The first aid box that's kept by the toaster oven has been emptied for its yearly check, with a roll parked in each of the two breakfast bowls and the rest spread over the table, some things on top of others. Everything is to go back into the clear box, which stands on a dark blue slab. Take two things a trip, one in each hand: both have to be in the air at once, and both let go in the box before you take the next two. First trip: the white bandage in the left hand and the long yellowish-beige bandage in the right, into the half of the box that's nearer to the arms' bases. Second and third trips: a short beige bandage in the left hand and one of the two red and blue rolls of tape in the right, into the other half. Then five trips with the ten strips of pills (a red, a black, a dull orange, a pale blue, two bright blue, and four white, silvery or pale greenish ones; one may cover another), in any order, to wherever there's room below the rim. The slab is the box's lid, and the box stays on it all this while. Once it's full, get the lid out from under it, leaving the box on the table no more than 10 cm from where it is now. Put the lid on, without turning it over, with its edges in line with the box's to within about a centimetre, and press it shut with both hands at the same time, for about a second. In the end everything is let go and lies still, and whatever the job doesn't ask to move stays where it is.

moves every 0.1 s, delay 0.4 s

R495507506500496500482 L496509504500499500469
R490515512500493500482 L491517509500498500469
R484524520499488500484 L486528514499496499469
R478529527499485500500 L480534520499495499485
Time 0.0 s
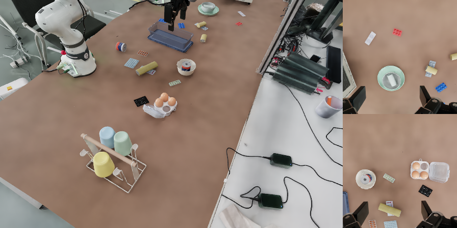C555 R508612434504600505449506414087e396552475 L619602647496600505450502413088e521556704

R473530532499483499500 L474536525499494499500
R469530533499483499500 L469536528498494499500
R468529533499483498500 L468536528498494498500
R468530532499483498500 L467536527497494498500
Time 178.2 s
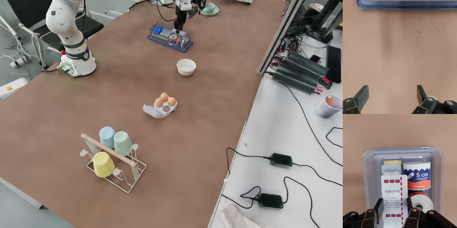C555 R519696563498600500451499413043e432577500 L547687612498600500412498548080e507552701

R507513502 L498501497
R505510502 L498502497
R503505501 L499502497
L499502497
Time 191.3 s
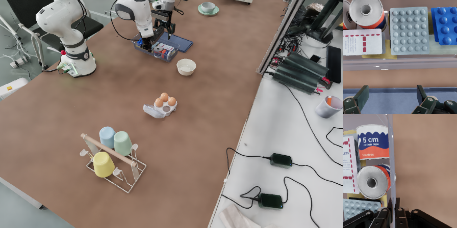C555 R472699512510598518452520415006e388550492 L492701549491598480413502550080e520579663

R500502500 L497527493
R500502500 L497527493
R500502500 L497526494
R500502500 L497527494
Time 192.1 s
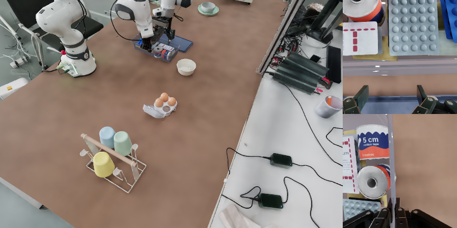C555 R472700512510598518452520415006e388550492 L492710548490597480413501550080e521584658

L497518495
L498518495
L497516496
L498513497
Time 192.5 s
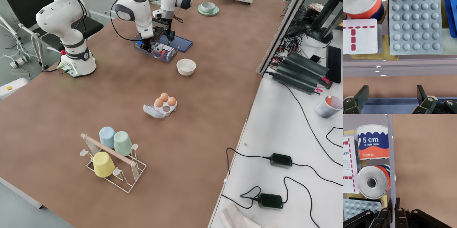C555 R472700512509598518452520415006e388550492 L492712548490597480413501550080e521586657

L498507498
hold
L501497499
L501495501
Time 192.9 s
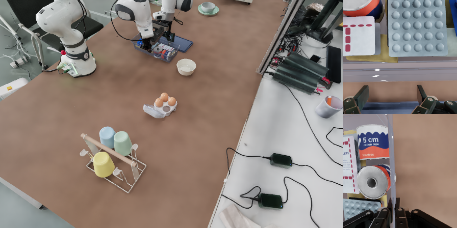C555 R472700512509598518452521415006e388550492 L492716547488597479413500549080e522588656

L501496502
L501497503
L501497504
L501497504
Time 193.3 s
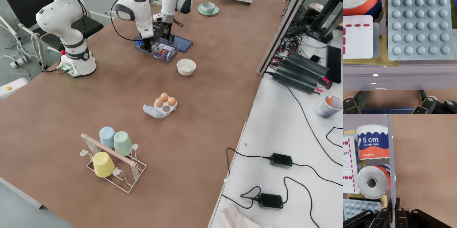C555 R472700512510598518452521415006e389550492 L491718546487597479413499549081e523590655

L501497504
L501497504
L501497504
L501498504
L500499504
L499500504
L499501504
L499501503
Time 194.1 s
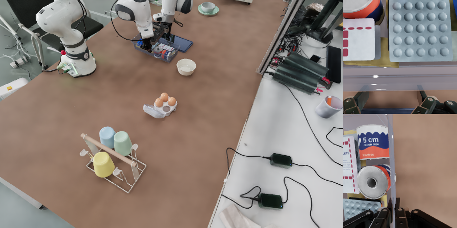C555 R472700512510598518452521415006e389550492 L491717545488597478413500549081e522590655

hold
hold
hold
hold
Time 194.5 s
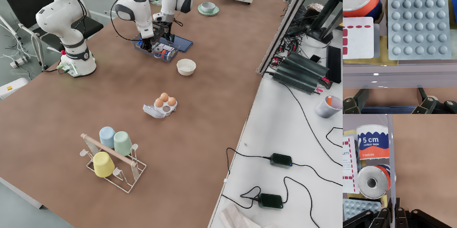C555 R472700512510598518452521415006e389550492 L491717546488597479413500549081e522589655

L504499505
L508499511
R503500506 L514499521
R507500513 L518499528
R513500523 L520499533
R517500531 L520498535
R520501536 L519498536
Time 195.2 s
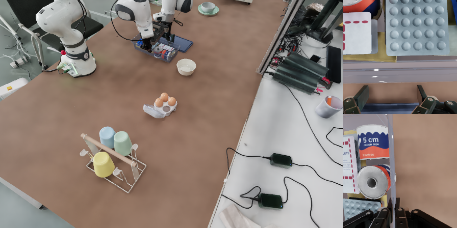C555 R472700512510598518452521415006e389550492 L492717548488597480413500549081e523588656

R521502539 L518497535
R522502540 L517496534498503500500
R521502540 L517496534498503500500
R521502540 L516495531498504500500
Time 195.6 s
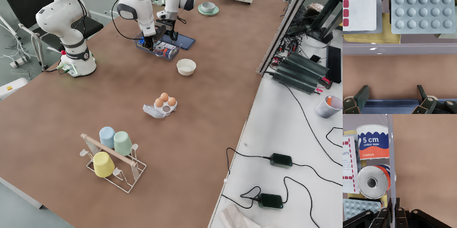C555 R475700516510598518453520414006e391551491 L498718557489597481412499547081e525584661

R520502537 L514495528498504501500
R516502527 L509495519498504501500
R513505523 L506495513497504501500
R511507519 L504495508497504501500
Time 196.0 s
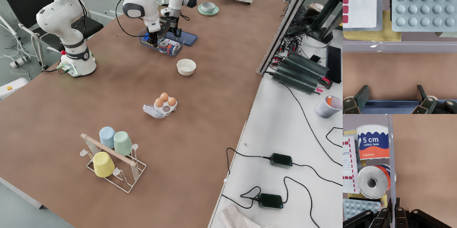C555 R481699527510598518453521414006e398553489 L504718567489598481411499546081e528579666

R510508517 L503496505497504500500
R508506514 L502496502497503500500
R505508510 L501495499497503500500
R504509507 L501495497497503500500
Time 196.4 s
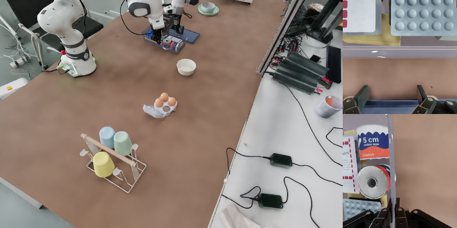C555 R486700535510598519453521415006e404555488 L508718575489598481412499547081e529576671

R502510505 L501495495497503500500
R501510505 L501496495497503500500
R501510505 L501496495497503500500
R501510504 L501497496497503500500
